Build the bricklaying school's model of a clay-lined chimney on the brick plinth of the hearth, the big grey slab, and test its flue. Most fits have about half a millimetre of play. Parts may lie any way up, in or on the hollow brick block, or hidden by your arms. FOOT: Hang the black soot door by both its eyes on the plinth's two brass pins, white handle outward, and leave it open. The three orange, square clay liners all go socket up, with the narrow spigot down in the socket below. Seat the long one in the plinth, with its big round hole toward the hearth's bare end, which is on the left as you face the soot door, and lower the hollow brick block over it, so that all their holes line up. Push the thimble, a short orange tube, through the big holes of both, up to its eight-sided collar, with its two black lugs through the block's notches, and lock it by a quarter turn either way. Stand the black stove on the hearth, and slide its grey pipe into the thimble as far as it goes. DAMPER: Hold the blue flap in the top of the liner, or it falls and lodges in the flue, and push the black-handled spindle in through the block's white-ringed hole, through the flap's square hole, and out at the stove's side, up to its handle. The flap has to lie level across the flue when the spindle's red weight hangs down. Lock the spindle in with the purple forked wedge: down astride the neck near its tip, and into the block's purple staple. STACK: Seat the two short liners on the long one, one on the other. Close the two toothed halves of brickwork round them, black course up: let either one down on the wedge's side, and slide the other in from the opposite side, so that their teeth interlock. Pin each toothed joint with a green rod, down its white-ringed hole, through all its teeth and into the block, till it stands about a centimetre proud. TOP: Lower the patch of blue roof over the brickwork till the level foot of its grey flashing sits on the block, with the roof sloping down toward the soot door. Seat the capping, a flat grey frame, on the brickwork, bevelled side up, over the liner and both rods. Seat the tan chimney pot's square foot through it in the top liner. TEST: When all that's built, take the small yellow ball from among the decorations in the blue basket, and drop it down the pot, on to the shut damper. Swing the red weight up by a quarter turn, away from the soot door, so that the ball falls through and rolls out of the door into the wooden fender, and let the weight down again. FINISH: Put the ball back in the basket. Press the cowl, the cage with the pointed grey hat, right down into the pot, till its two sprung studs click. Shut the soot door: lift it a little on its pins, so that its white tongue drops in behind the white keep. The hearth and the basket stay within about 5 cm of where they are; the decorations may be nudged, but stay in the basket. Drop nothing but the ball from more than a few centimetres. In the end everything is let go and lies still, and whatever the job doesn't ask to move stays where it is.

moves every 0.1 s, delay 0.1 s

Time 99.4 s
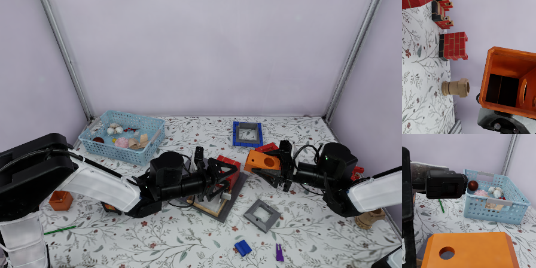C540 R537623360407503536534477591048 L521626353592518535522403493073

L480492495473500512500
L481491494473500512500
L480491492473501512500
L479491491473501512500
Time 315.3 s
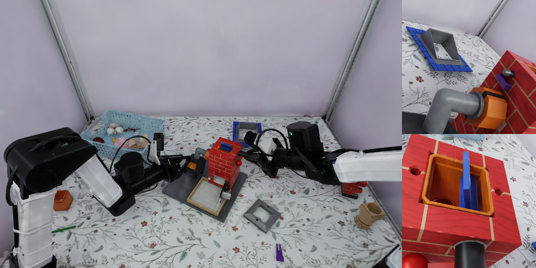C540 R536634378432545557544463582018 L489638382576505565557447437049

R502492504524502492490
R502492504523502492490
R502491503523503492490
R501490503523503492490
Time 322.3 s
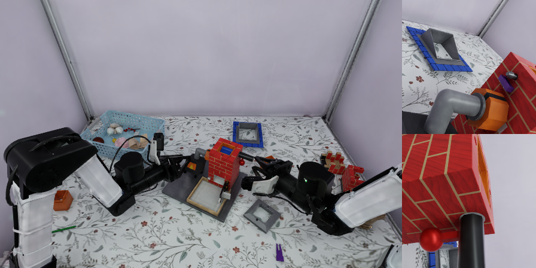C540 R542634370445514582509403523035 L489638382576505565557447437049

R508504484491498483505
R507501485491498482505
R505495487491498482506
R502488488492497482500
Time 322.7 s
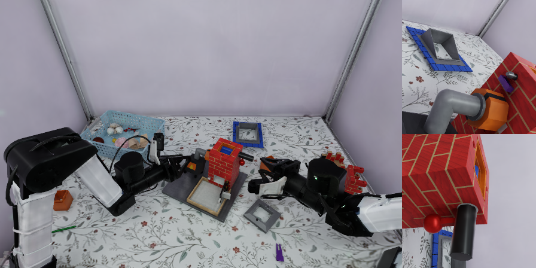C540 R544630365444522580500404527040 L489638382576505565557447437049

R503485487492497482500
R505487485492497480500
R507489482491497479505
R508488480491497478505
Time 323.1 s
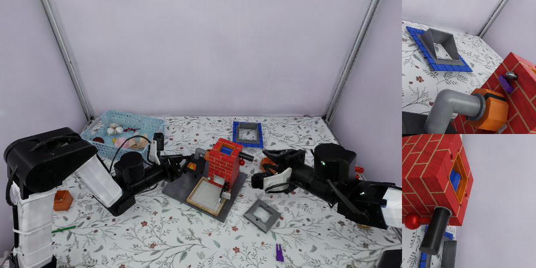C540 R544620361444529577491405529043 L489638382576505565557447437049

R510487479491496477505
R512486477491496476500
R514486475491496474500
R515488473491496473500
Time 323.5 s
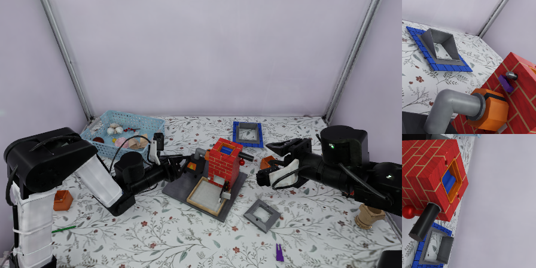C540 R545610356445540573476408532048 L489638382576505565557447437049

R517490471490496472505
R519492469490496471505
R520496468490495469506
R519501467490495468500
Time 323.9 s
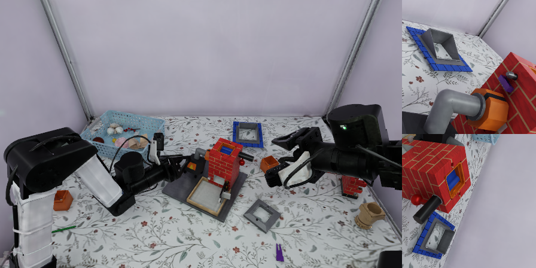C540 R546599348448552568460415534053 L489638382576505565557447437049

R519509466490495467500
R519512466491494468500
R518519466491494468500
R517522467492494469500
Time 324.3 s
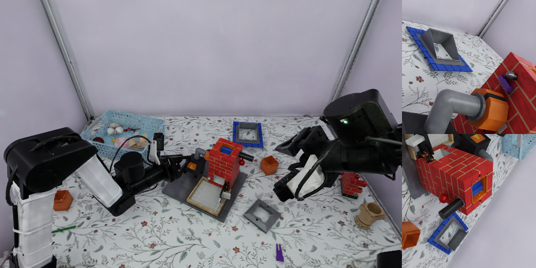C540 R547597337456567560439429535055 L489638382576505565557447437049

R514530467492494470500
R512536467493495472500
R511541471493496474500
R510543474494496476500
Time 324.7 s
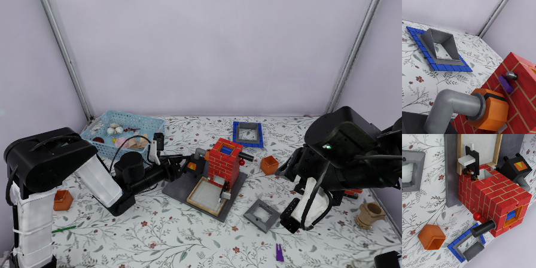C540 R547603327466580550421447532055 L489638382576505565557447437049

R511542480495498479500
R512545481496497479500
R510546482496497480500
R509548482497497480500
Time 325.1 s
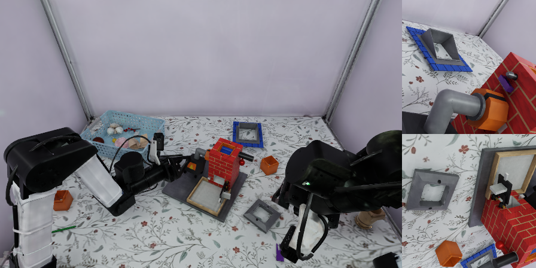C540 R546614319475586544413460529055 L489638382576505565557447437049

R508536488498498484500
R506536489498498486500
R505537489498498487500
R505545485498496485500
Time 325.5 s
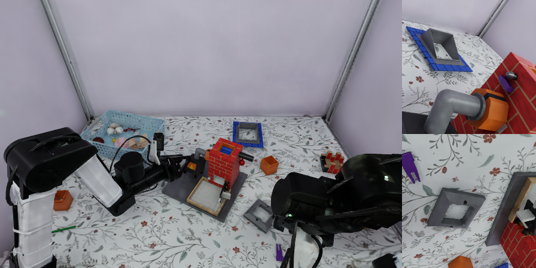C540 R547625315484590540408472526055 L489638382576505565557447437049

R505539487498497486500
R506539489498497487500
R507537491498497488500
R509540491498497487500
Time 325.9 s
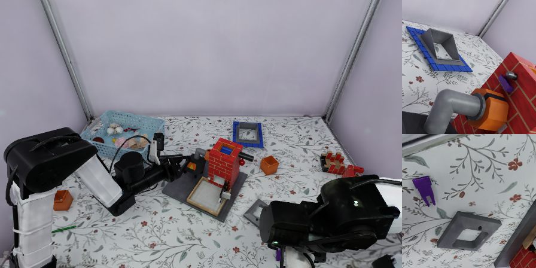C540 R546636311491592538405481523055 L489638382576505565557447437049

R509534492498497487500
R511528494499497488500
R513523496499498489500
R515521497499498489500
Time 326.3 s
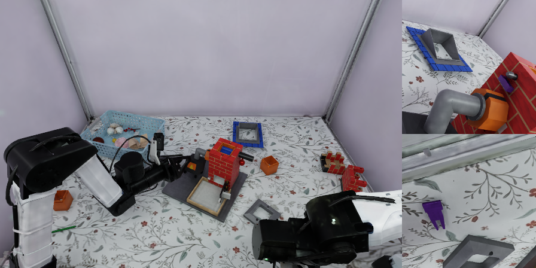C540 R547645310496593537403487521055 L489638382576505565557447437049

R516519498499498489500
R515517498500498489500
R515515498500498489500
R517513500500499489500
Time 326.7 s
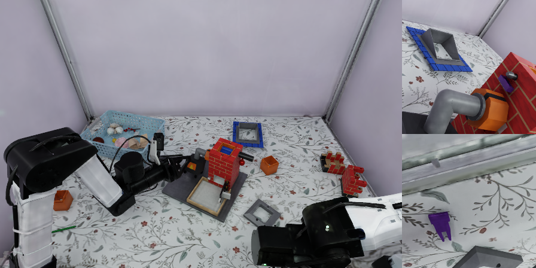C540 R548649309498593536403490521055 L489638382576505565557447437049

R518512501500499488500
R520512502500500488500
R519510502500500489500
R518509501500499489500
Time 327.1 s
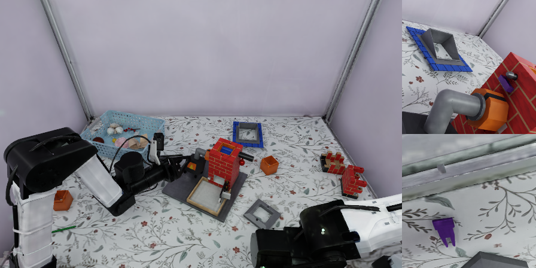C540 R548652309500593536402492521055 L489638382576505565557447437049

R517506500500499490500
R515505500500499490500
R516505500500499490500
R516505500500499490500
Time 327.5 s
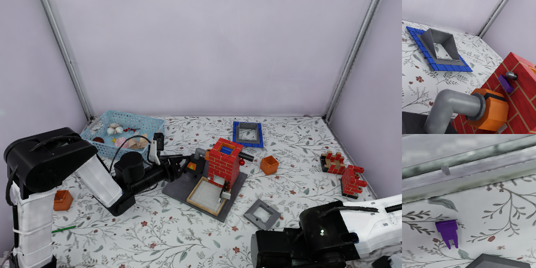C540 R549652309501593536402493521055 L489638382576505565557447437049

R514504500500499491500
R513503500500499492500
R511501500500499494500
R507500501500499496500
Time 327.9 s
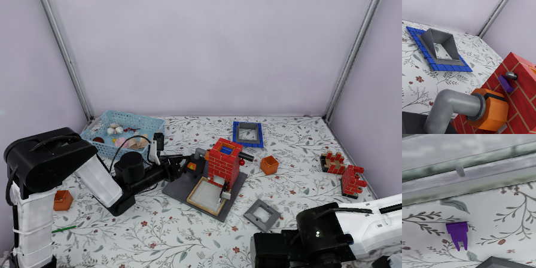C540 R551653309506593536402498520055 L489638382576505565557447437049

R504499501
hold
hold
hold
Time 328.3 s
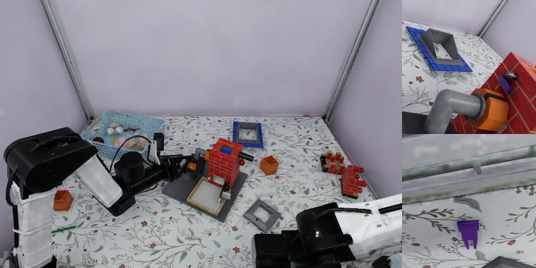C540 R553653309508593536402501519055 L489638382576505565557447437049

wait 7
R492504501499497504500
R485508501497494506500
R485517505496492507500
R487522508494492507500
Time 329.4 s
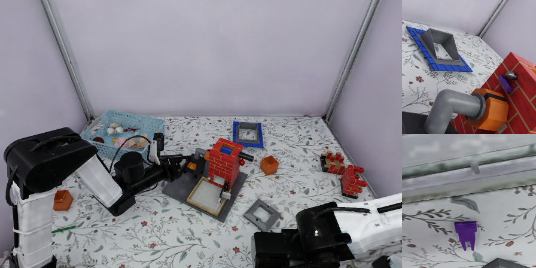C540 R552655310507593536402500517055 L489638382576505565557447437049

R492527510494493506500
R493525510494494506500
R491520506495495506500
R491517503496496505500
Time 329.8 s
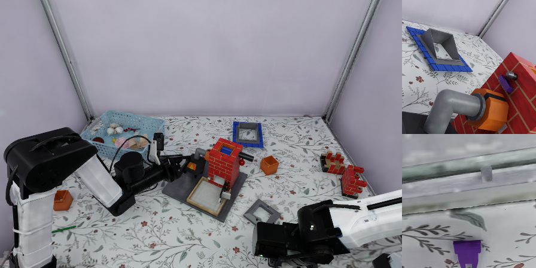C540 R554662314505595532401500514055 L489638382576505565557447437049

R492515502497498504500
R496515501497499502500
R497513501
R497511500
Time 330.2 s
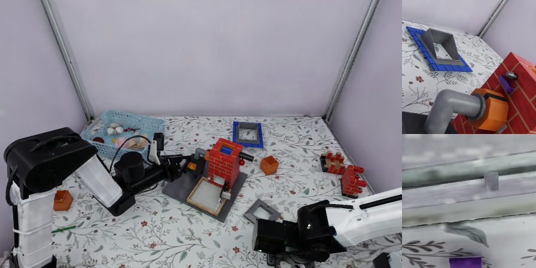C540 R554666316503595531401499513055 L489638382576505565557447437049

R498510499498500501500
R500510498
R501510497497500499500
R501508497
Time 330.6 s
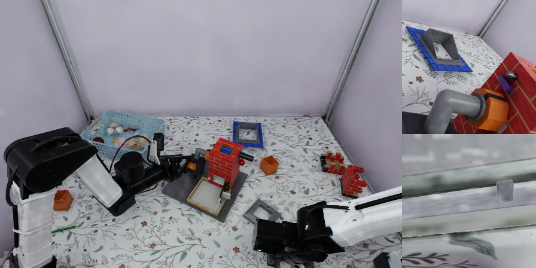C540 R555668317504595530401500513055 L489638382576505565557447437049

R498506498
R497504497
R496504497
R496504497
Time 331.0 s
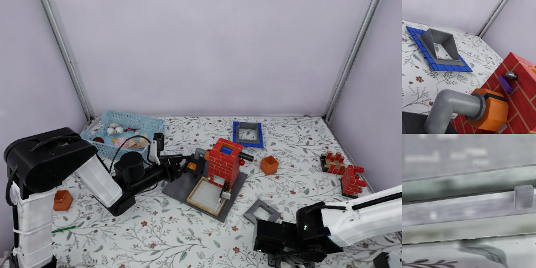C540 R556669317506595530401502514055 L489638382576505565557447437049

R496504497
R497503497
R498502498
R499501498
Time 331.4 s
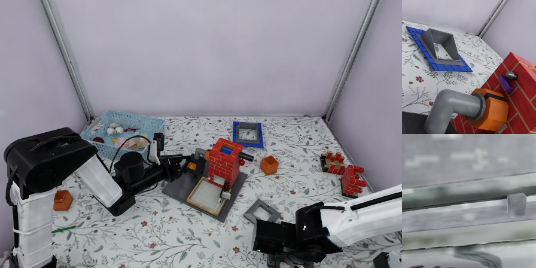C540 R555670316505596529401501513055 L489638382576505565557447437049

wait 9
R499501499500500501460
R499501499500500501460
R501501499500500500467
R502501499500500499489
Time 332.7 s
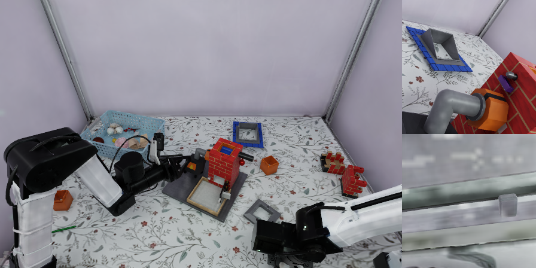C540 R555670316504596529401500513019 L489638382576505565557447437049

R501501499500500499489
R502501499500500499490
R502501499
R502501500
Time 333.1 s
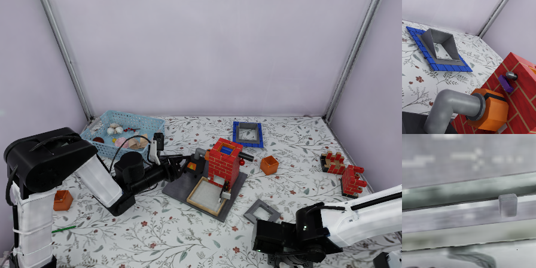C540 R555670316504596529401500513019 L489638382576505565557447437049

hold
R502501500
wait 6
R502501500
hold
hold
R507499498499500497490
R511496497499500495490
R511489497498502495490
R511482496498503495490
R503471498497507499490
R490461500497511504490
R471450508498516513490
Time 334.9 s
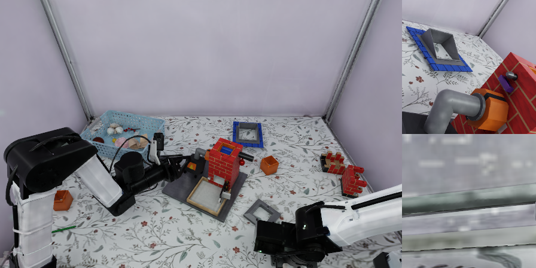C540 R557668315509596526401505515019 L489638382576505565557447437049

R461444513498519517490
R460443517498522519490
R461443518498522519490
R463445519497523519490
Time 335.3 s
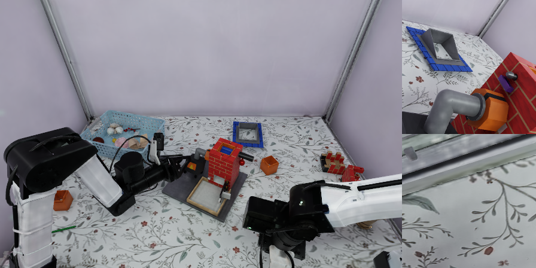C540 R546656318499598522405492531019 L489638382576505565557447437049

R465447519497523519490
R467449520496523518490
R469451521495523518490
R470452522495523519490
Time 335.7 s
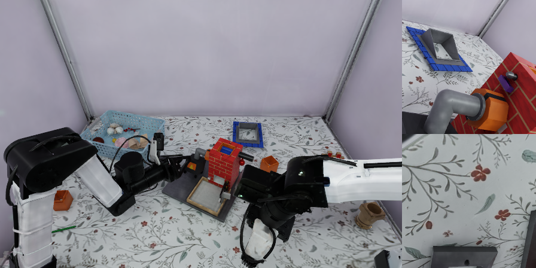C540 R535644324487597520416478550019 L489638382576505565557447437049

R470452523495523520490
R471452524495523521490
R471451525495523521490
R472452527495522522490
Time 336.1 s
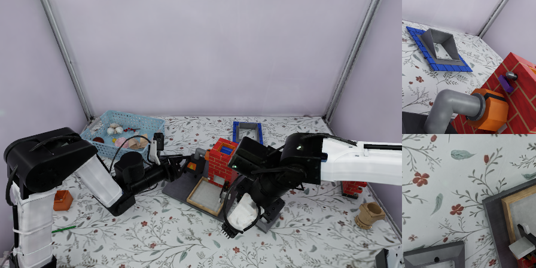C540 R527634330475595519433469568019 L489638382576505565557447437049

R472452528495522523490
R473453529495521523490
R471452532496521525490
R469451535496521526490
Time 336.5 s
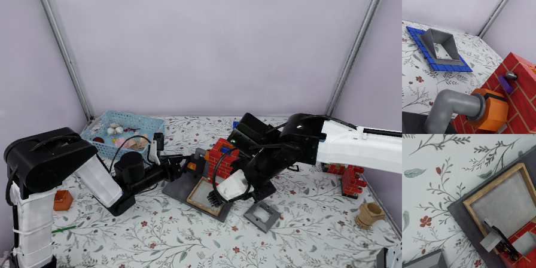C540 R521626337465592519453466581019 L489638382576505565557447437049

R469449536497521528490
R469449538497520528490
R469448539497520529490
R470448542498519530490
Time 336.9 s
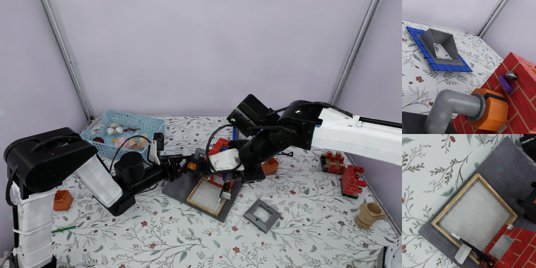C540 R515620346454586521476465591019 L489638382576505565557447437049

R471448544498519531490
R473448545498518531490
R473447547499518532490
R475447548499517533490
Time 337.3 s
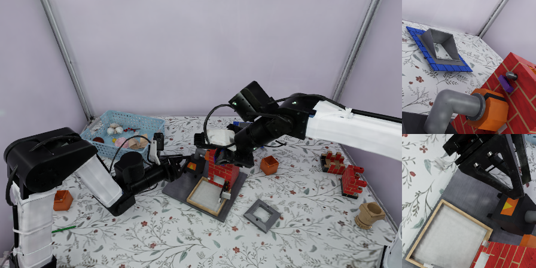C540 R510616357443578525500470595019 L489638382576505565557447437049

R477447548500516533490
R480449549500515533490
R483451549501514533490
R487456547501513532490
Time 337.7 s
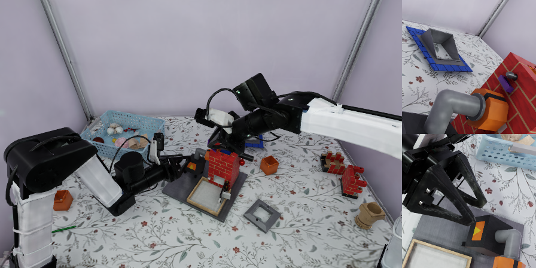C540 R506612370432566531522478595019 L489638382576505565557447437049

R490461545501512531490
R495469542501510529490
R497472540501509529490
R501478536502508526490
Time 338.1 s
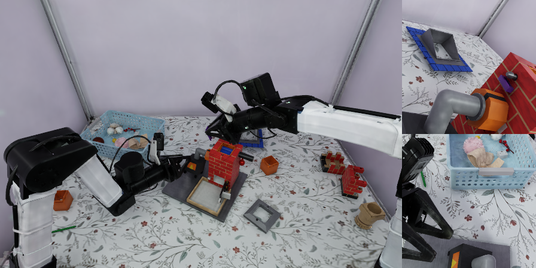C540 R505611382424553537538490592019 L489638382576505565557447437049

R504481532503508523490
R505485525504506519490
R505486520505505515490
R502480515507503512490
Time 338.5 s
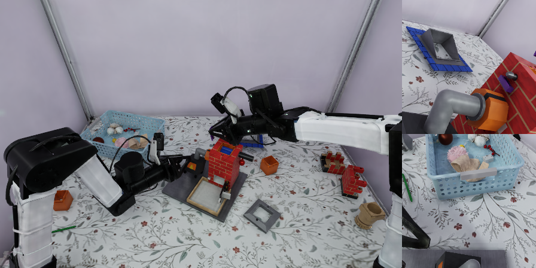C540 R508618389421545541546500589019 L489638382576505565557447437049

R499480512508502510490
R498480509508502509490
R499481508508501508490
R499483508507501507490
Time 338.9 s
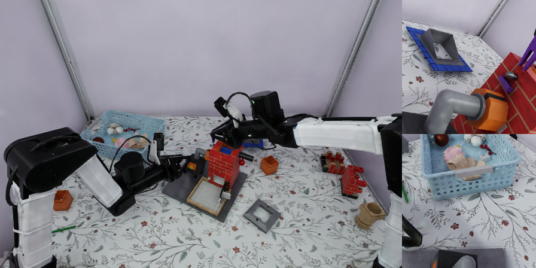C540 R509622390420543542547502588019 L489638382576505565557447437049

R499481508507501506490
R499480508507502506490
R500481508506502506490
R500481508506502505490
